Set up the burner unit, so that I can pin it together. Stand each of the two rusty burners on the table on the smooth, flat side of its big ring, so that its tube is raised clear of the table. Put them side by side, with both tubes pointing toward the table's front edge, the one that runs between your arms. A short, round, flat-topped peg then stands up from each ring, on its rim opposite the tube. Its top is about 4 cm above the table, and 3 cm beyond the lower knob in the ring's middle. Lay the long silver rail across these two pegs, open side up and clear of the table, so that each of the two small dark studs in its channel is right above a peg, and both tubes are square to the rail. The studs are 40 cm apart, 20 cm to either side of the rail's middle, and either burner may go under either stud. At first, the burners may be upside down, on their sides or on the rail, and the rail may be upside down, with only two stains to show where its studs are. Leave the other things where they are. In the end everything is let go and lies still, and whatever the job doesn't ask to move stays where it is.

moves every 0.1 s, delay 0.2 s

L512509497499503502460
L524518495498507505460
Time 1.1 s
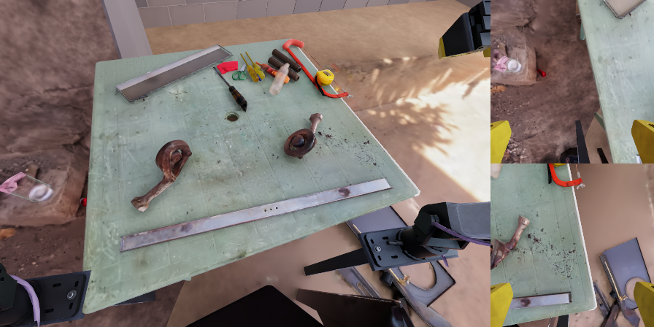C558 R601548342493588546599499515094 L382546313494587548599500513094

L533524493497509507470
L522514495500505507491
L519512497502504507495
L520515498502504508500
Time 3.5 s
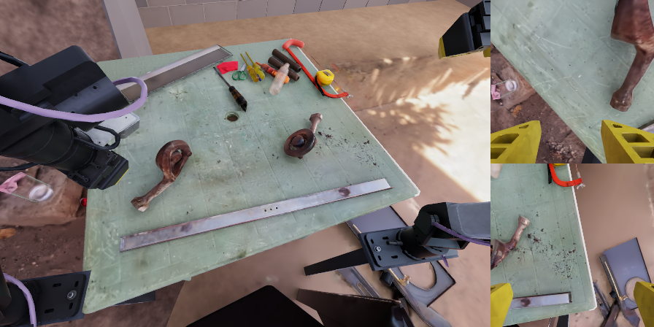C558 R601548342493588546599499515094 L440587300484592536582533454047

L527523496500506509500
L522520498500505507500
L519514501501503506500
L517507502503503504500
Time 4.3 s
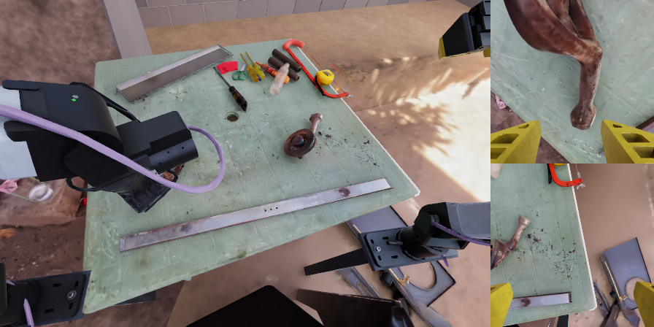C558 R601548342493588546599499515094 L452598297479591535572539443047

L507502503503501503500
L507501502502501503500
L507502502502501503500
L507502502502501503500
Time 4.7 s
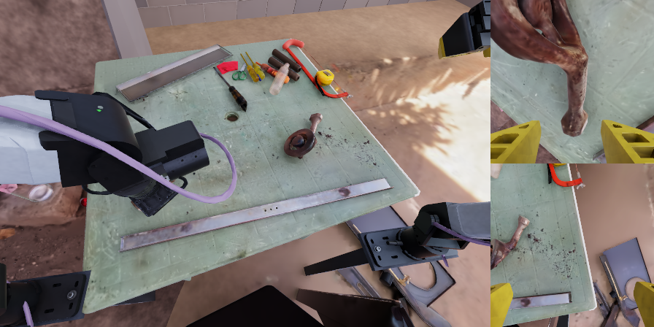C558 R601548342493588546599499515094 L456601297478591535570540440047

L505501502502501503500
L503500503502500503500
L501498503503500502500
L500497503503499502500
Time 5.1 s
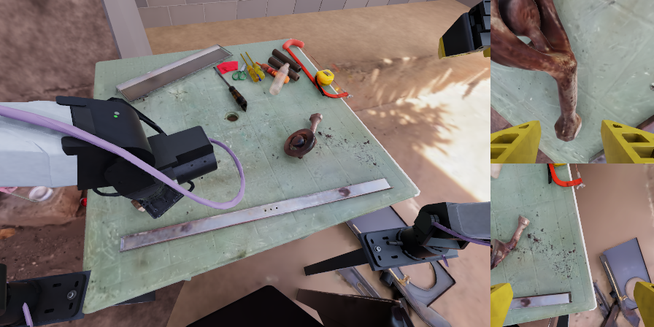C558 R601548342493588546599499515094 L457602297478591535568540439047

L499497503503499502500
L498497503502499503500
L498497503502499503500
L498497503502499503500
L498498502502499503500
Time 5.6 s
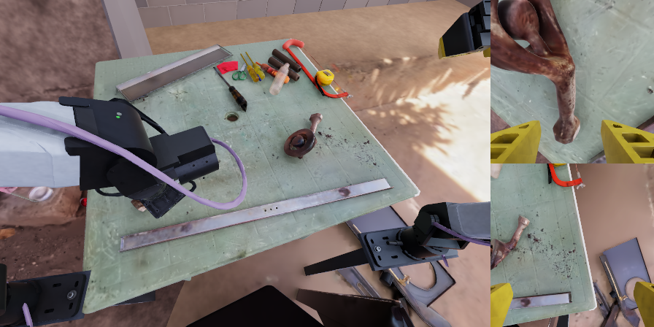C558 R601548342493588546599499515094 L458602297479591536569540439047

L497498502502499503500
L497498502502499503500
L497498502502499503500
L497498502502499503500
L497498502502499503500
L497498501502500503500
L497499500
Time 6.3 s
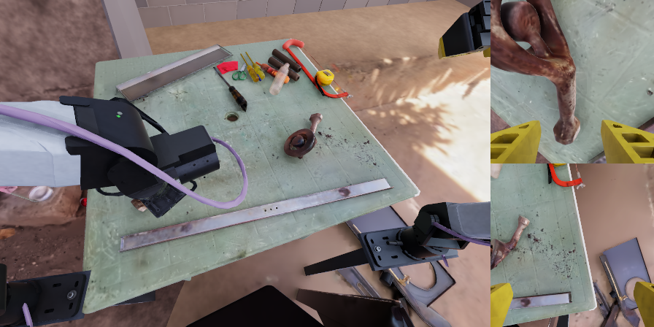C558 R601548342493588546599499515094 L458602297478590537569541440047

L498499500
L498499500
L498500500
L498500499
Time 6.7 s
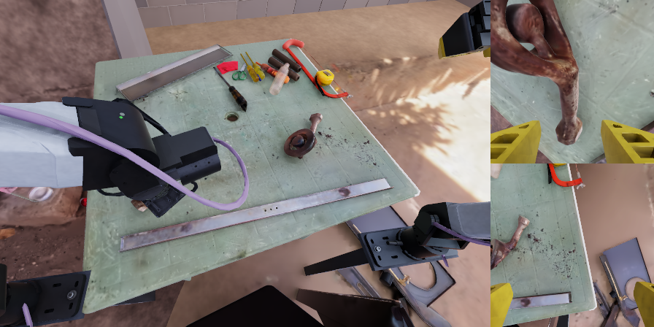C558 R601548342493588546599499515094 L458601298477590538568542440047

L498500499
L498500499
L498500499
L498500499
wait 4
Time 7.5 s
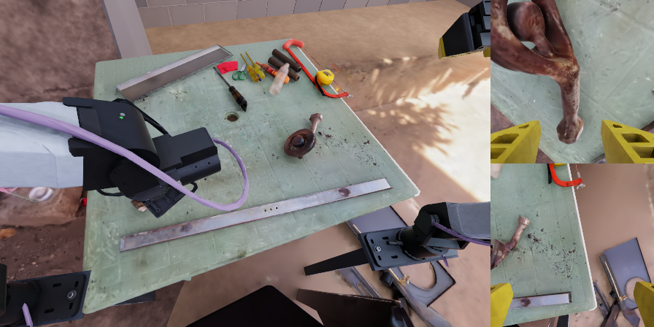C558 R601548342493588546599499515094 L458601297476590538568543440047

hold
L497510506501499501500
L495518510
L495522511
L494523511501500501500
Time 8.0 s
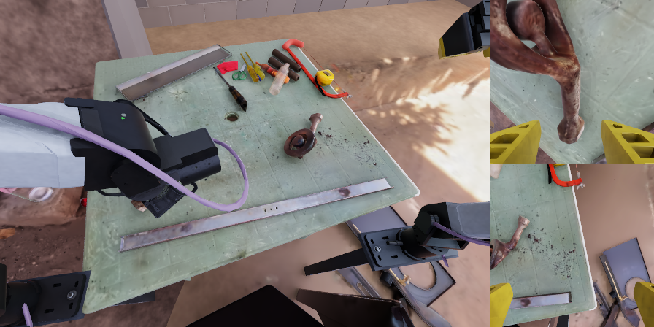C558 R601548342493588546599499515094 L458602298475589538567544440047

L495519511
L497517510
L497515509
L497513507
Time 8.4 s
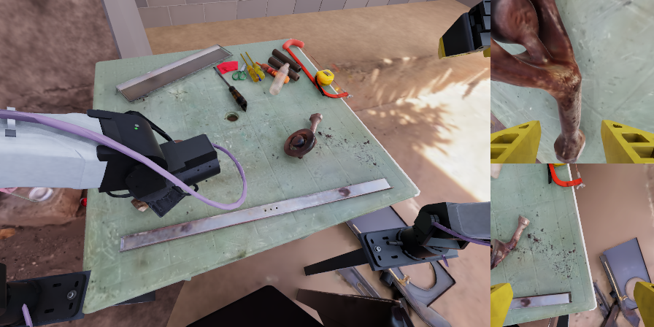C558 R601548342493588546599499515094 L456608300474589538567545441047

L497512507
L496512506
L496513506
L495512505
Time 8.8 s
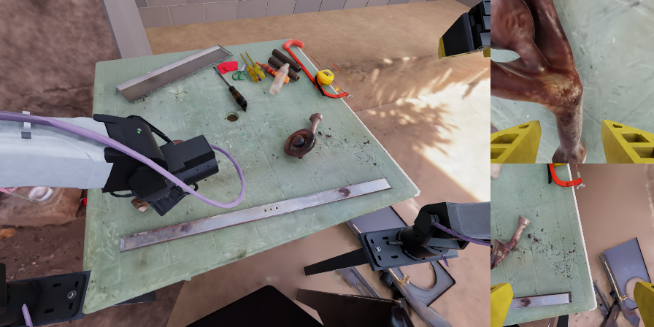C558 R601548342493588546599499515094 L455611302474589538567545441047

L497509504
L497506503
L497504502
L497504502
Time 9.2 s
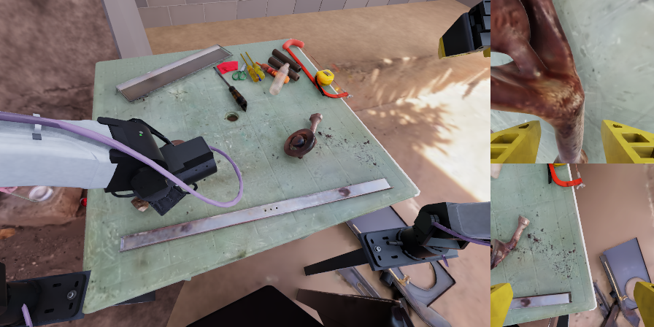C558 R601548342493588546599499515094 L455613302474589538567545441047

L496504502
L496504502
L496504502
L496504502
L497504501
L497504501
L499502501
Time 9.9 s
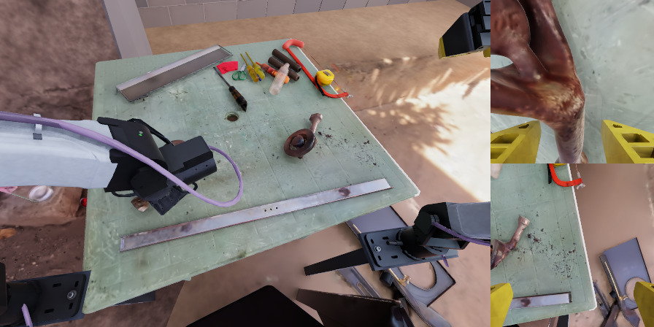C558 R601548342493588546599499515094 L454613303474589538567545441047

hold
hold
hold
hold
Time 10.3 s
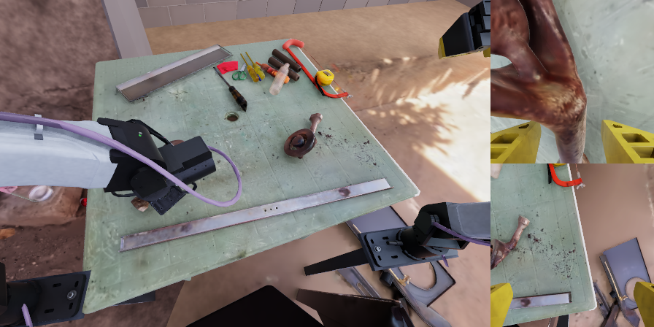C558 R601548342493588546599499515094 L454614303474589539567545441047

hold
hold
L500500500500500500460
L500500500500500500460
L500500500500500500474
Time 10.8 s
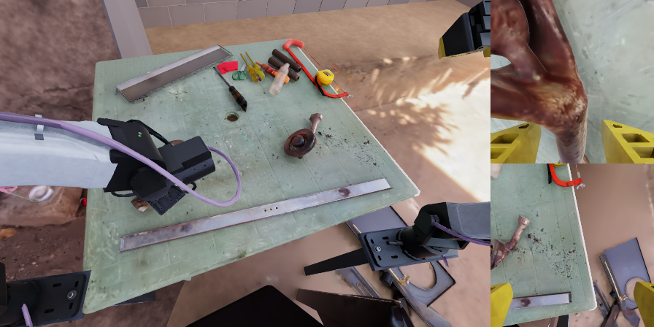C558 R601548342493588546599499515094 L454614303474589538567545441036

L500500499500500500482
L500500499500500500482
L500500499500499500482
hold
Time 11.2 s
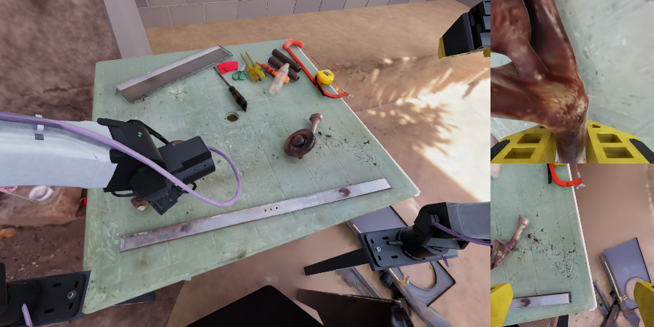C558 R601548342493588546599499515094 L454614303474588539567545441019

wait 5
L501487500
L501475500500499498490
L500468500498496495490
L503464502498494490490
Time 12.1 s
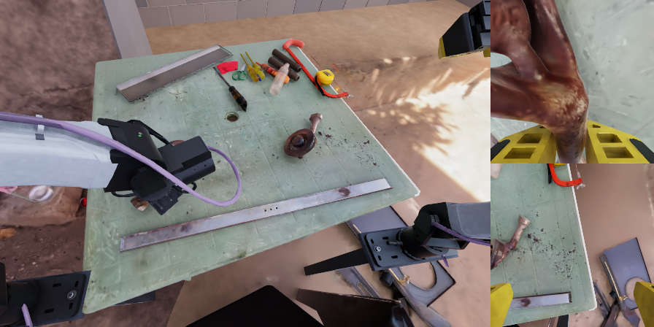C558 R601548342493588546599499515094 L454614303473589538567545441019

L503467504497490484490
L502472504496487481490
L503478502494486478490
L505482501494485477490
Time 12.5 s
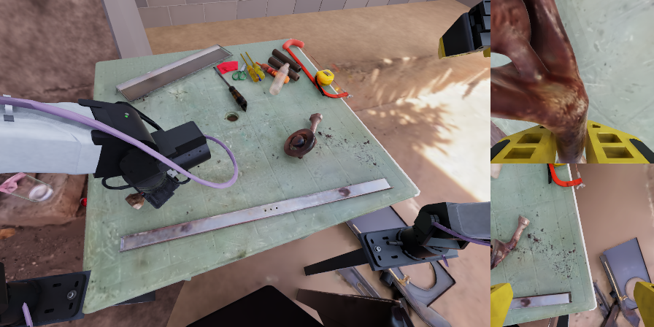C558 R601548342493588546599499515094 L453608303476592532573539444019

L507483501494485475490
L507485500494485474490
L506487500494486473490
L508487501494486473490
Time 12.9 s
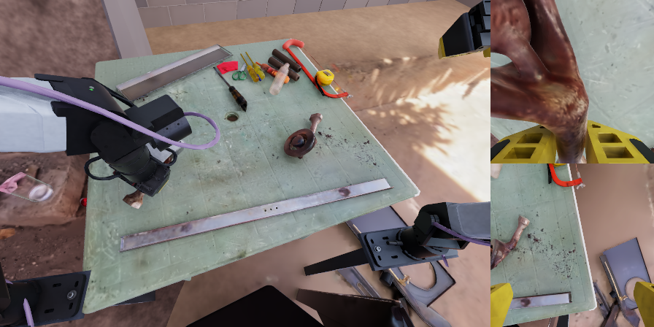C558 R601548342493588546599499515094 L451606303488597522587521456019

L511485502495487472490
L513484504497488471490
L514484504497488470490
L514483505498488469490
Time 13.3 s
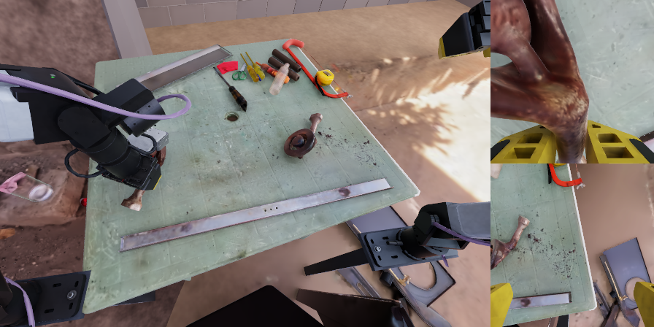C558 R601548342493588546599499515094 L448606303507599511596496473019

L515482507499489469490
L516480507500490468490
L517479509500491468490
L517478509501491467490
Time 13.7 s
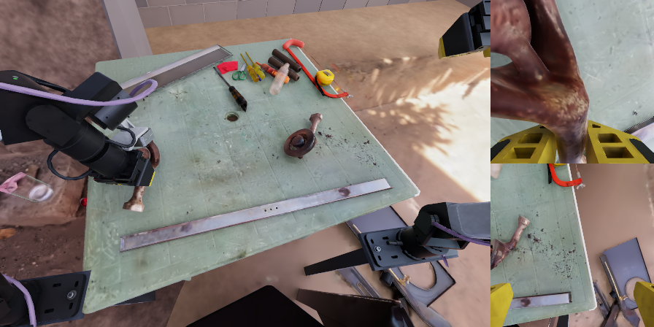C558 R601548342493588546599499515094 L447606302524597508597477489019

L517477510502492466490
L517475510503493466490
L516475510503494466490
L516475510504494465490
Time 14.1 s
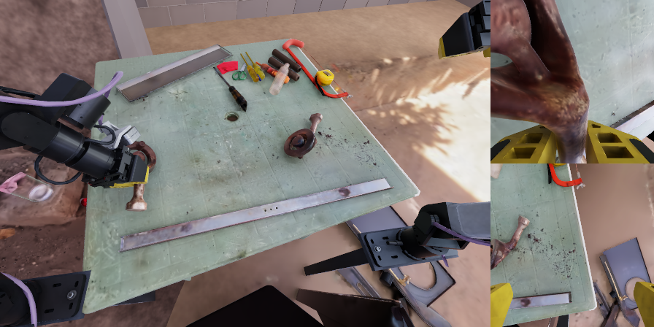C558 R601548342493588546599499515094 L446606303545589509589455505019

L515475509505496465490
L514474508505496465490
L513475508505498466490
L512475507506499466490
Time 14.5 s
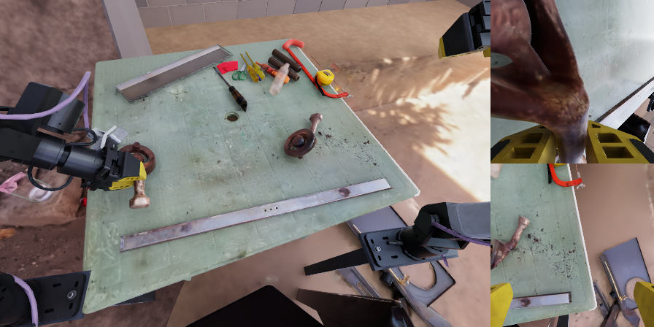C558 R601548342493588546599499515094 L446605304565575514573434516019

L512478506507501471490
L511480505508502474490
L511482505508504480490
L510484505508504485490
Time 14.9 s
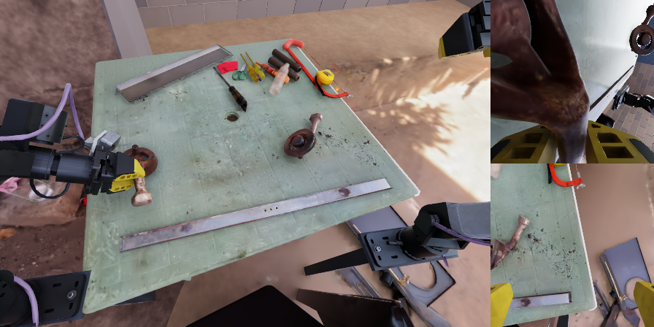C558 R601548342493588546599499515094 L446605305579558520554419522019

L509484504507505489490
L508484502507505491490
L507484501507505492490
L507484501507505493490
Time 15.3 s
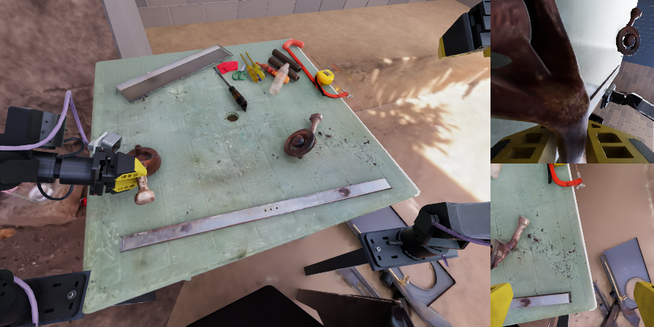C558 R601548342493588546599499515094 L447605306584550521546414522019

L506484501507505493490
L506484501507505493490
L506484501507505493490
L507484501507505493490
L506484501507505493490
L506484501507505493490
L506484501507505493490
L507484501507505493490
L507484501507505493490
L506484501507505493490
L506484501507505493490
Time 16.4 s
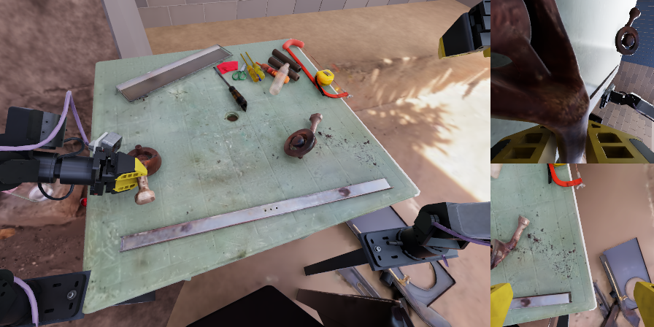C558 R601548342493588546599499515094 L447605306584550521546414522019

L506484501507505493490
L506485501507505494490
L506485502507505494490
L506485502507504494490
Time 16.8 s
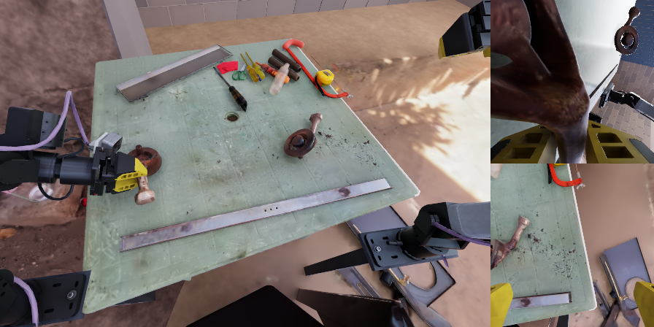C558 R601548342493588546599499515094 L447605306584550521545414522019

L506485502507504494490
L506485502507504494490
L506485502508505494490
L506485502508505494490
L505486501507504494490
L504487501507504495490
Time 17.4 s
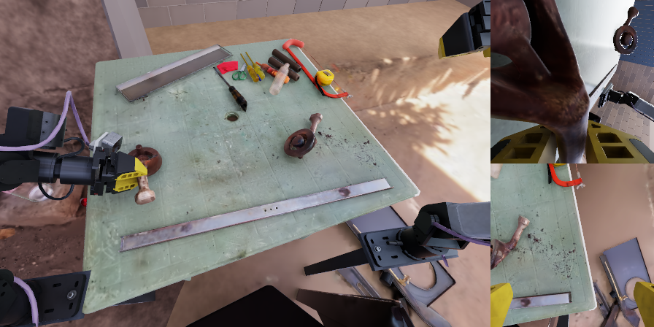C558 R601548342493588546599499515094 L447604306585549521544413522019

L504488501506504495490
L504488502506504496490
L504488502506504496490
L504492501506504496490
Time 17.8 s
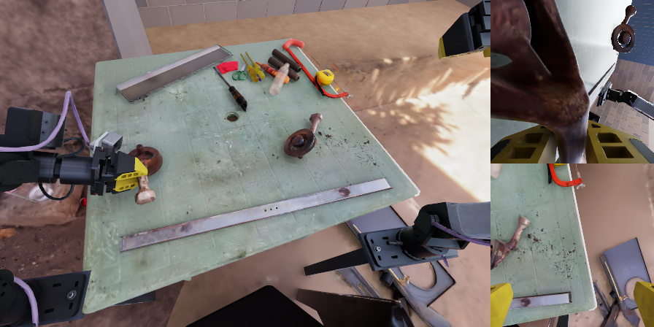C558 R601548342493588546599499515094 L447604306585548521544413521019

L504496501505504497490
L504496501505504497490
L503498501505504497490
L503499500505504497490
L503499499505504497490
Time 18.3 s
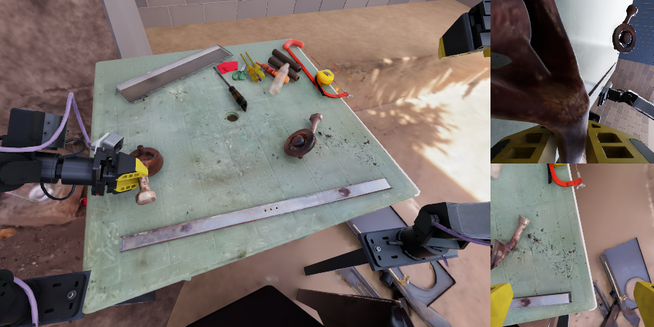C558 R601548342493588546599499515094 L448605306586548520544413521019

L503501499504503498490
L502502498503503498490
L502503498502503498490
L502503497501502498490
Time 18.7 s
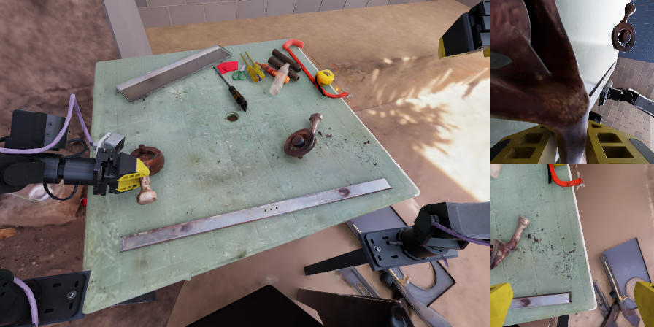C558 R601548342493588546599499515094 L448606307586546521543412518019

L501502497
L501502496
L501501496
L501501496
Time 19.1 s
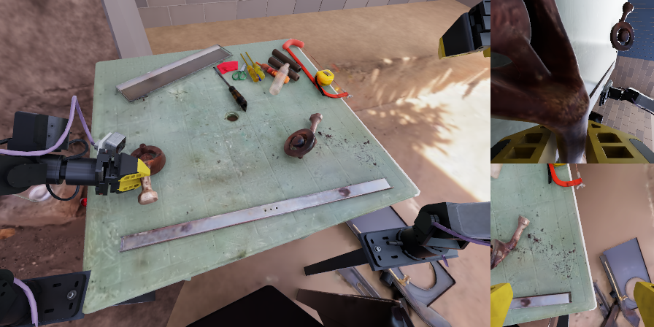C558 R601548342493588546599499515094 L448606307587545521543411516019

L501501496
L501501496
L501501496
L501501496
L501501496
L501501496
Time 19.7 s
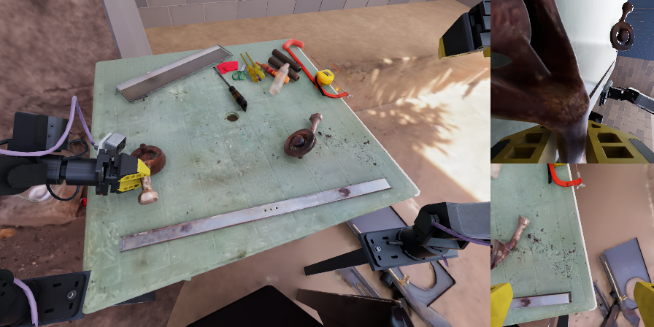C558 R601548342493588546599499515094 L448606307587545521543411515019

L501501497
L500501497
L500501497
L500501498
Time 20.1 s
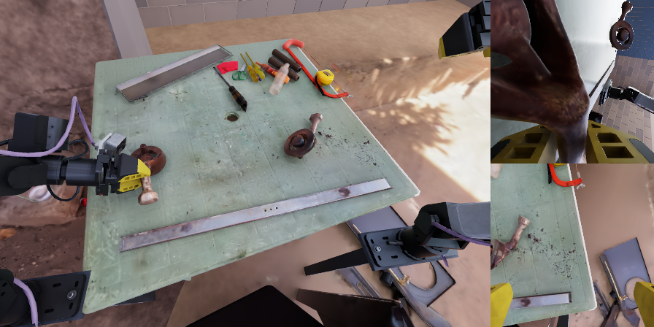C558 R601548342493588546599499515094 L448606307587544521542411515019

L500501498
L500501498
L500501498
L500501498
L500501498
L500501498
L500501498
L500501498
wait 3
R491511503499503500460 L499501499499500501528
R482523506498506500460 L499501499499500501528
R475533508497508500475 L500500500499500501522
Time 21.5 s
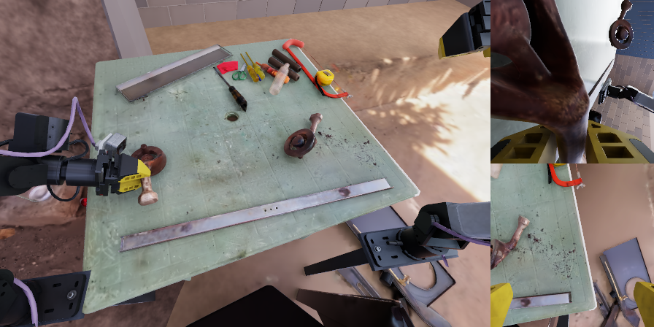C558 R601548342494589546599499515085 L448606306587544520542410515021

R482523508499509500495 L500498503
R485519511502512500500 L500497505503500500500
R484520513503513500500 L500496506504500500500
R478528513501513500500 L500496507505500500500
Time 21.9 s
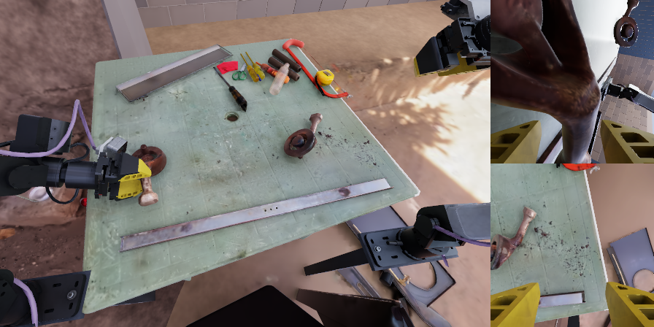C558 R592559343494591540599501511051 L448607305587545517542411520046

R483522511501511500500 L500496507505500500500
R485522513501512499500 L493491506505500500500
R483526515500513499500 L486486504505500501500
R478533514499513499500 L480480504506500501500
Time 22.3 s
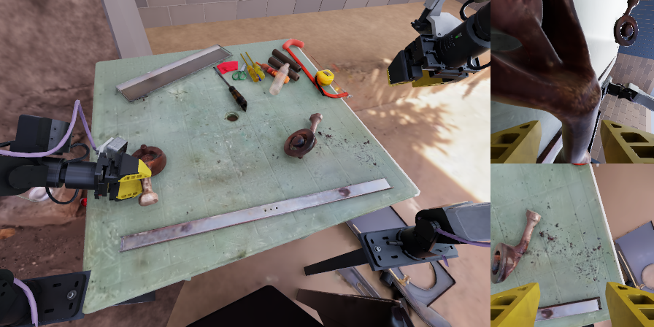C558 R585566345496592538600502505051 L448607304588545517542411520046

R483527512499511499500 L485478505508501501500
R484527513500512499500 L486478505509502502500
R482527514501513499500 L486480502508503503500
R477533513500513499500 L482479503508502504500
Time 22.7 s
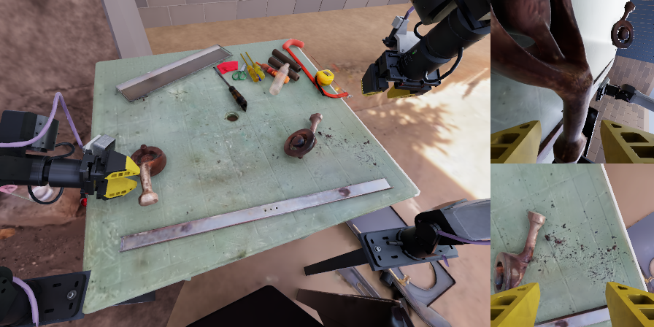C558 R577576348500594535600502495051 L443604304587545518542412521046

R482528511499511499500 L486481504509502504500
R483528511499511499500 L488482503510503507500
R482528512500512499500 L488483503510503509500
R477533512499512499500 L485482507512502511500
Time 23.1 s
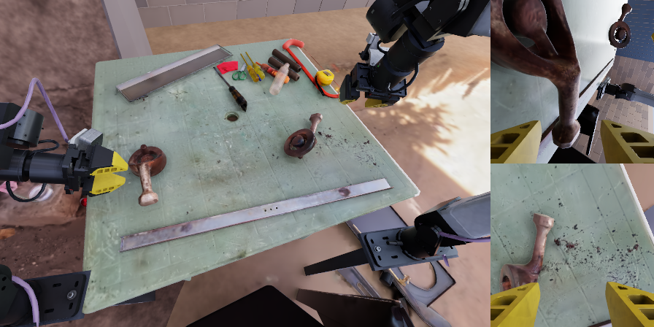C558 R570585350503595532599501488051 L438600304586547519544412519046

R482529509499510498500 L486486508511501511500
R483529509499511498500 L485488509512501515500
R482528510500511498500 L484487510513502519500
R484525510500510498500 L484487512514501519500
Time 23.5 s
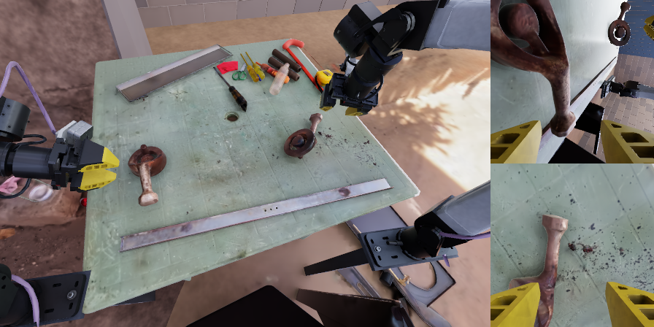C558 R563594352505596528598501480051 L436596304584551520549414514046

R486520510500508499500 L481484513516501521500
R488512511502508499500 L479485513516501524500
R492504510503506499500 L476482514517502526500
R495500508503504499500 L475480516518502528500
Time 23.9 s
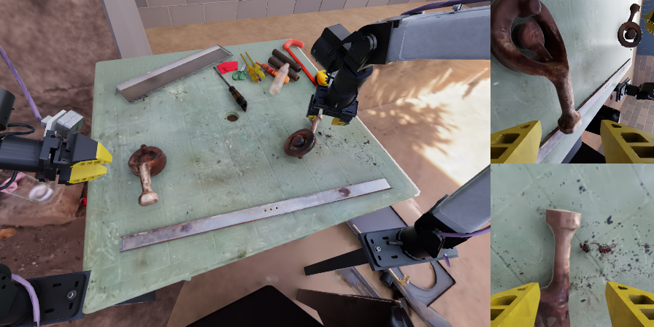C558 R558604353508597524596499472051 L432592305576561523561421506046

R499498506503502498500 L474481515518502529500
R501498505502502498500 L474481514518502529500
R501498505502501498500 L473480514518501529500
R501498505502501498500 L472478515518501529500
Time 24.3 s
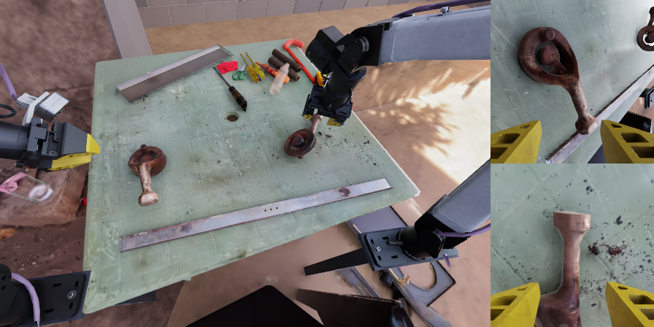C558 R556605354507597525595500469051 L427587308562572530577436496046

R501498505502501497500 L472477516519501530500
R501498504502501497500 L472475517519501530500
R501498504502501497500 L477480515516500523500
R501498504502501497500 L477479515515500521500
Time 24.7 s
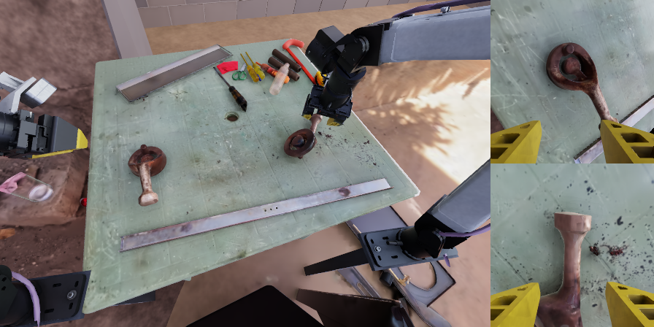C558 R556605354507597525595501469051 L422583310545581538589457487046

R501498504502501497500 L478479515515500520500
R501498504502500497500 L480477515515500520500
R501498504502500497500 L484478514514500516500
R501498504502500497500 L485478514514500514500
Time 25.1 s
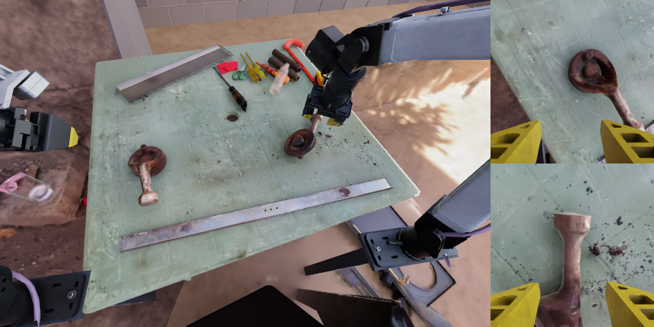C558 R556605354507597525595501468051 L417580311530585544595475482046

R501498504502500497500 L485478514513499514500
R501498504501500497500 L485477515514500514500
R501498504501500497500 L486475515514500513500
R501499503 L486475515514499513500
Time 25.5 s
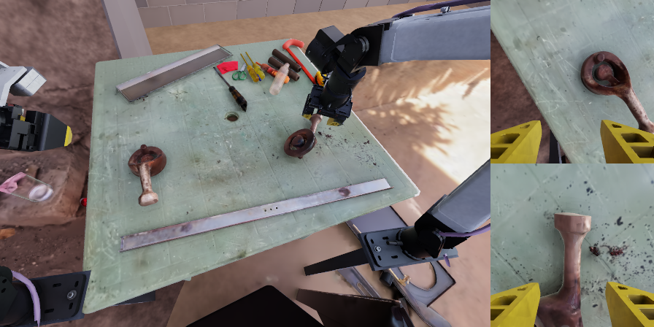C558 R556604354508596525595501468051 L415579312524585547597484481046

R502500501 L487475515514499512500
R502501501 L489477514513499510500
R502501501 L490478513512499508500
R502501501 L492478513511499506500
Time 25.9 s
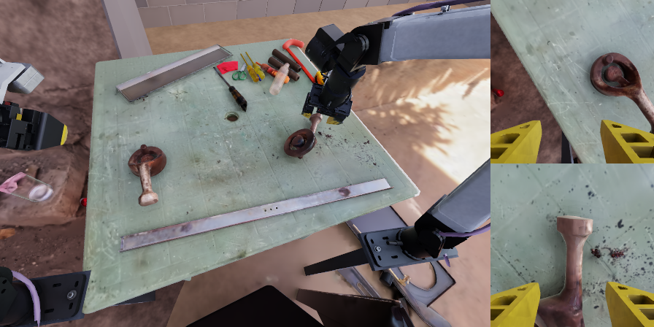C558 R556604355508596526595501468051 L413578312517585550598493479046

R502500501 L493479513511499505500
R502500501 L494479513511499505500
R502500500 L494479513511499505500
L494479513511499505500
